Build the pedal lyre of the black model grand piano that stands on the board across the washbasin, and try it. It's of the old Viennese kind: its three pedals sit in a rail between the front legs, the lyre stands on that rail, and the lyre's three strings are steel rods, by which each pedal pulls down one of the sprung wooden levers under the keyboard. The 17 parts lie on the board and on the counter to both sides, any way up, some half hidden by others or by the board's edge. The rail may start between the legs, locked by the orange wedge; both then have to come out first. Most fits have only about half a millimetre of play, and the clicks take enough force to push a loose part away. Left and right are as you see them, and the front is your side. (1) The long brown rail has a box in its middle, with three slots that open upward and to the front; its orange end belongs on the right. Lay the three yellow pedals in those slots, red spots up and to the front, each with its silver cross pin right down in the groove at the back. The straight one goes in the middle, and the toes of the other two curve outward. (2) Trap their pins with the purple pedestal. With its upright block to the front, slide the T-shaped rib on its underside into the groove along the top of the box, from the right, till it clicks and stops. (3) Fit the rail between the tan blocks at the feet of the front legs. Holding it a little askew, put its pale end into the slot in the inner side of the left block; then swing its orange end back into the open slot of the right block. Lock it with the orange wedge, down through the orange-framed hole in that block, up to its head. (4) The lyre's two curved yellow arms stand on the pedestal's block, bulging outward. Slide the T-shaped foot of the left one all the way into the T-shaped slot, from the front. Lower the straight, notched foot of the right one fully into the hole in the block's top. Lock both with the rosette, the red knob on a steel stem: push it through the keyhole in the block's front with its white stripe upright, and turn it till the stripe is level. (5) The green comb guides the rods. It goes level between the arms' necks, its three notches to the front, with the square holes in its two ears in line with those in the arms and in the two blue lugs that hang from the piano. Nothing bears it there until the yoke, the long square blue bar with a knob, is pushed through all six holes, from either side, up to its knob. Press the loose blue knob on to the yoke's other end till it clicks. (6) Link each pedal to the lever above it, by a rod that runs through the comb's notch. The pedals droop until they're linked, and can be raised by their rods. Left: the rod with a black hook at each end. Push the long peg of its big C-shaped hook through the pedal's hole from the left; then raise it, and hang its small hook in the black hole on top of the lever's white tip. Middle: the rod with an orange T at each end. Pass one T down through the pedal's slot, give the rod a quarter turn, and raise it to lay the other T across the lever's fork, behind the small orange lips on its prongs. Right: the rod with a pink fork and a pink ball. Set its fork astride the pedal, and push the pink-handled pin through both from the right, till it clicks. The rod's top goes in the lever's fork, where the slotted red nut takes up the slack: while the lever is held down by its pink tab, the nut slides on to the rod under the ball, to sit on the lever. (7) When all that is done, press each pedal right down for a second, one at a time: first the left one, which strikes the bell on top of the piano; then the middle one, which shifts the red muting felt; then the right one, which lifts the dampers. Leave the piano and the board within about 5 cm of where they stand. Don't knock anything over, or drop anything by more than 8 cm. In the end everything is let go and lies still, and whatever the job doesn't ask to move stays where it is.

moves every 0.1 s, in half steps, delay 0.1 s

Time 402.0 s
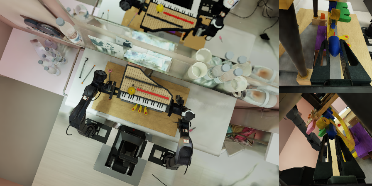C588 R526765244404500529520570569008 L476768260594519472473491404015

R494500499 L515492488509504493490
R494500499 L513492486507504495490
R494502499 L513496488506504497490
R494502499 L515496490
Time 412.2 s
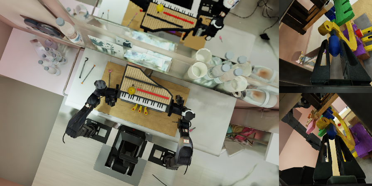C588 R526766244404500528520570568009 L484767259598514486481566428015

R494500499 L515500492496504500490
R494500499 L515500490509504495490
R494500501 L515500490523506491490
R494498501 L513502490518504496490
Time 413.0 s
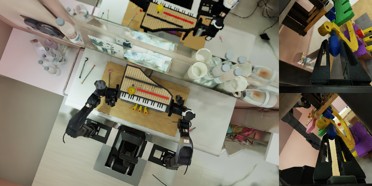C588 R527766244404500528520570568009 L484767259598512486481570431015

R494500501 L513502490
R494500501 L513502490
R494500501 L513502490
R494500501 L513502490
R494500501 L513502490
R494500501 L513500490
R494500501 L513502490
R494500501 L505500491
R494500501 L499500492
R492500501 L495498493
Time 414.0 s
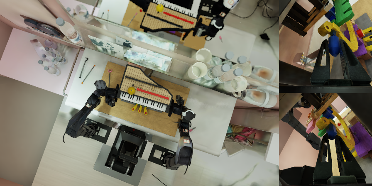C588 R527766244404500528520570568009 L484767259598513486481571432015

R494500501 L495500495506502497490
R496500498 L494502497511502495490
R496500498 L496502498519502494490
L496502498523500493490
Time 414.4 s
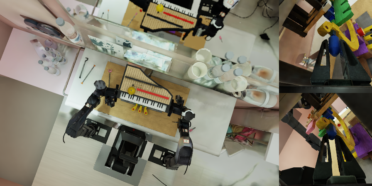C588 R526765244404500528520570569009 L483767259598511486482577438015

L498502496523500493490
L498502496523500493490
L498500498523500493490
L498500498523500493490
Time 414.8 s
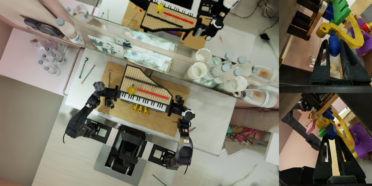C588 R526765244404500528520570569009 L483767259599509487486587453015

L498504498523502493490
L498506500523502493490
L498504498523502493490
L499502494523502493490
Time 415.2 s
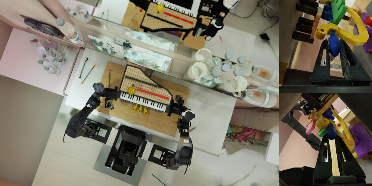C588 R526765244404500528520570569009 L483767259599506488490594468015

L499502494523502493490
L498502496523502491490
L498502498523502491490
L498502498525502493490
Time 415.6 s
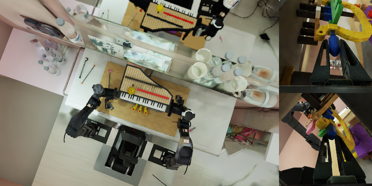C588 R526765244404500528520570569009 L483766259599502489496599487015

L498502496521502493490
L498502496517502494490
L500502496510502497490
L500502496
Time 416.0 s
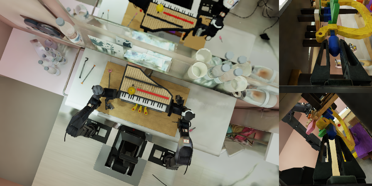C588 R526765245404500528520570569009 L483766259599500489500600500015

L500502496
L498502498
L498502498
L500502496
L500502496
L500502496
L502502498
L504500500
L506500499
L510502497
L511502495
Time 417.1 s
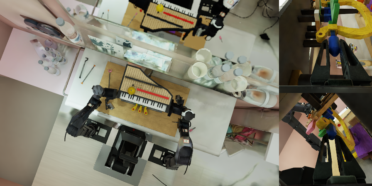C588 R526765245404500528520570569009 L484766259599500489500600500015

L513502492
L513502492
L513502492
L511502493
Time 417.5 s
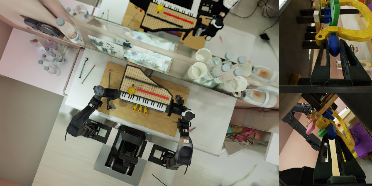C588 R526765245404500529520570569009 L485766259599500489500600500015

L511502493
L511502493
L509502491
L509502491
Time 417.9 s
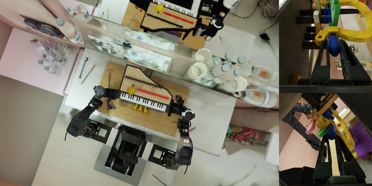C588 R526765245404500529520570569009 L486766259599500490500600500015

L509502491
L509502491
L509502491
L509502491
L509502491
L507502491498504500514
L507502493498504500505
L505502493
L503496494
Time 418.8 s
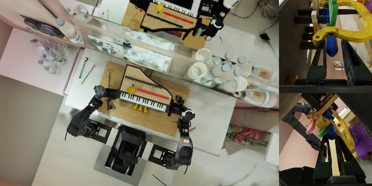C588 R526765245404500529520570569009 L486767259599501489499600499022

L499498494
L498498496
L496498496
L492500499
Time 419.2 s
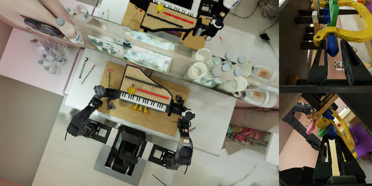C588 R526765244404500528520570569009 L486767259599501489499600499020

L490500499
L490500499
L492500503
L496500500
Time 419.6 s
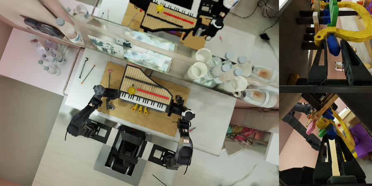C588 R526765245404500529520570569009 L485767259599501487499600499020

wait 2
L494498501
L492498501
L492498503
L492498503
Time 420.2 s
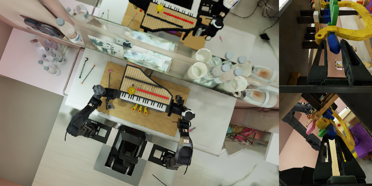C588 R526765245404500529520570569009 L484766259599500487500600500020

L494498503500500500487
L496498502500500500487
L496500500500500500492
L498500500498500500493
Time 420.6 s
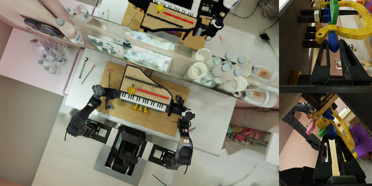C588 R526765245404500529520570569009 L483766259599500487500600500015

L498500500500498500493
hold
hold
hold
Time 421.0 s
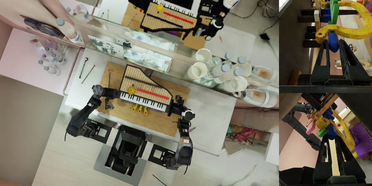C588 R526765245404500529520570569009 L483766259599500488500600500015

hold
R498500498 L498500496
R492498497 L499500494
R486498498 L503500490502502500490
R479498496 L505498487506502497490
R475498497 L507498487506502497490
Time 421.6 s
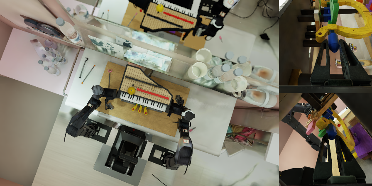C588 R526765245404500529521570568009 L483766259599500489500600501015

R473498497 L511500487504504500490
R471498497 L511500487
R471498497 L513500486498506502490
R471500497 L513500486496504502490
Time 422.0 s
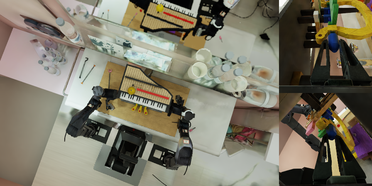C588 R526765245405500530521570568010 L484766259599500490500600503015

R471500497 L513500486492504503490
R471500497 L513498488490504501490
R470500498 L515498488490504501490
R470500498 L513500486494506501490
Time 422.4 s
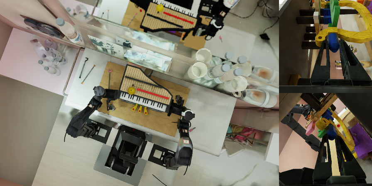C588 R526765245405500530521570568010 L485766258600501491499600497015

R470500498 L518500486496506500490
R470500498 L524498483498506500490
R470500498 L528496479502508500490
R470500498 L530498478506508497490
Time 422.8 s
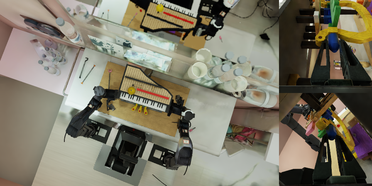C588 R526765245405500530521570568010 L485766258600502491498600496015

R471500497 L530498478508506497490
R471500497 L528498479506508497490
R471498497 L528500479504508498490
R473498497 L528500479502508498490
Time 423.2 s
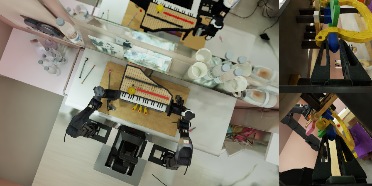C588 R526765245405500530521570568011 L485766259600501492499600498015

R473498497 L528500479502510500490
R473500497 L528500479502510500490
R473498497 L528500479500510500490
R473498497 L528500479500510498490
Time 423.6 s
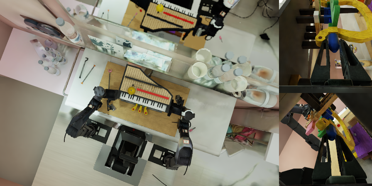C588 R526765245404500530521570568011 L485766259600501492499600499015

R473498497 L527500477502510498490
R473498497 L527500477502510498490
R473498497 L528500479502510500490
R473498497 L528500479502510500490
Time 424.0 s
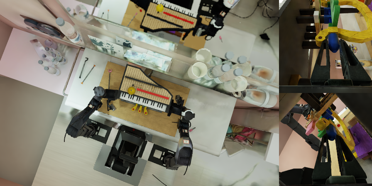C588 R526765245404500530521570568011 L485766259600501492499600499015

R473498497 L527500477500508500490
R473498497 L525500477500508498490
R473498497 L525500477500510498490
R473500497 L526500479502510500490
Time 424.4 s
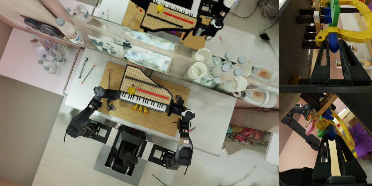C588 R526765245404500530521570568011 L485766259600501492499600499015

R473498497 L526500479502510500490
R473498497 L526500479500510498490
R473498497 L526500479500510498490
R473498497 L526500479502510500490
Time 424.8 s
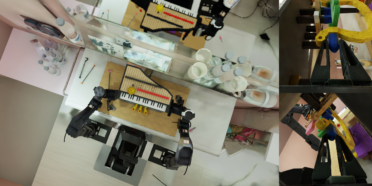C588 R526766245404500530521570568011 L485766259600501492499600499015

R473498497 L526500479502510500490
R473498497 L526500479500508498490
R471498497 L526500479500508498490
R471498497 L525500477502510500490
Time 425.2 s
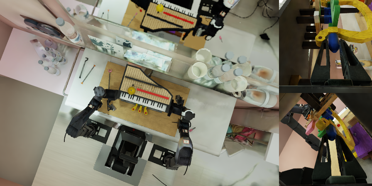C588 R526766245404500530521570568011 L485766259600501492499600499015

R473498497 L526500479502510500490
R473498497 L526500479500510500490
R471498497 L526500479500510498490
R471498497 L526500479500510498490
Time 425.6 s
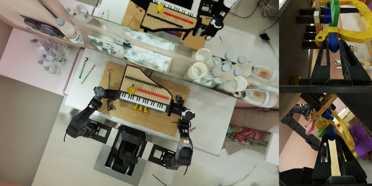C588 R526766245404500530521570568011 L486766259600501492499600499015

R479500496 L522500481502510498490
R486500498 L518500484502510500490
R486500498 L516500484500508500490
R490500497 L513500486500508500490
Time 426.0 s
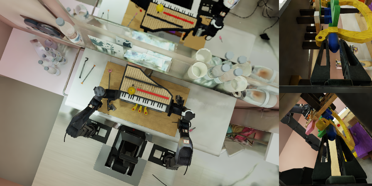C588 R526766245404500529521570568011 L486766259600501492499600499015

R496500496 L509500489500508498490
R498500498 L509500489500508498490
R500500500 L507500491502506500490
R504500500 L505500493
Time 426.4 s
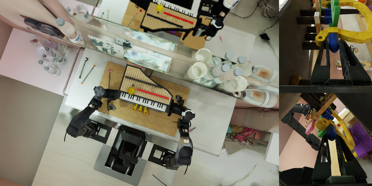C588 R526766245404500529520570568011 L486766258600501490499600500015

L505500493
L505500493
L505500493
L505500493
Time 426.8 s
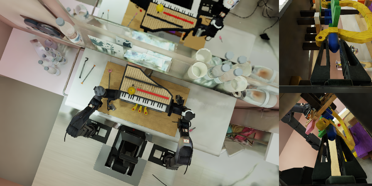C588 R526766245404500529520570568011 L486766258599501490499600500015

L505500493
L505500493
L505500493
L505500493
R510500501 L502500498500504500514
R516500502 L498500502500504500508
R518500502 L496500502
R518500502 L492496503
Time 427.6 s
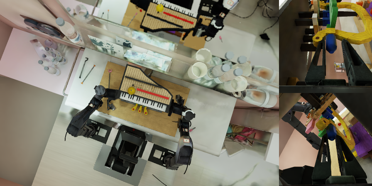C588 R527766244404500527519571568011 L486767258599501488498600499024

R524498497 L483498506
R530494495 L475500507
R544496495502506500500 L460498517
R556500493502506500500 L448500522
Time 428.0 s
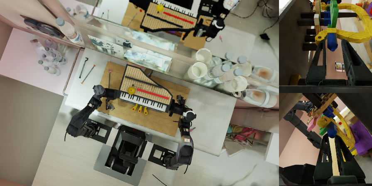C588 R529765244403500526518570569008 L483766258599501486499600499023

R560502493 L443498529498492500495
R558504495502506500500 L441498529496492498495
R546506497 L458502535482488502500
R536508500 L477508543470484505500
